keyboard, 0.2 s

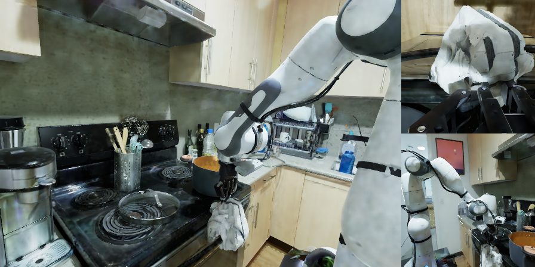R 118 384 701, 0 100 -1, -63 -1 -78, 20. Camera 432, 1 17 98, 100 -6 0

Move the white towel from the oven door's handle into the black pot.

> r54 x20
